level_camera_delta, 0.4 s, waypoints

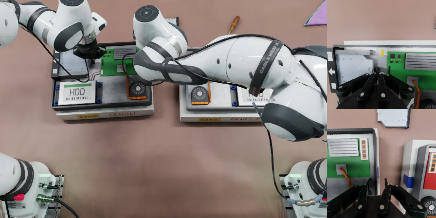R -52 940 511, 1 100 -1, 100 -1 7, 44. L -298 939 571, -7 100 0, 99 7 8, 1. Camera 1042, 0 94 35, 100 0 0

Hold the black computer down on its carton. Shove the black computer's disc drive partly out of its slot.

R492502505501501501501 L505503499499500501499
